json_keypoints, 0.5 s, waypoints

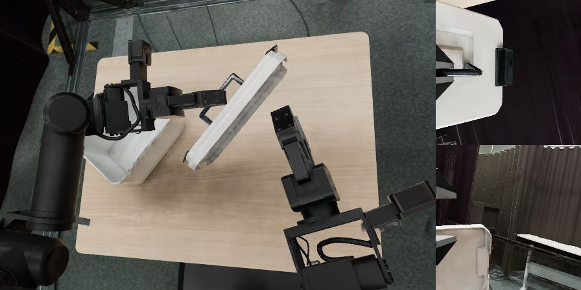R 276 -171 368, 94 34 -5, 1 -16 -99, 44. L 353 -37 268, 9 -99 -4, -25 -6 97, 9. Camera 150 -199 811, 20 27 -94, 6 -96 -26
{"right": {"points": [162.7, -211.7, 374.0, 275.2, -166.0, 399.9, 275.9, -176.3, 337.0]}, "left": {"points": [342.0, 82.8, 272.8, 349.7, -37.5, 281.9, 357.0, -35.6, 253.5]}}

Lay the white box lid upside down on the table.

{"right": {"points": [153.3, -167.3, 383.0, 267.4, -129.2, 410.2, 267.0, -129.7, 353.6]}, "left": {"points": [334.4, 87.3, 286.6, 359.2, -30.1, 296.5, 360.7, -29.8, 276.6]}}
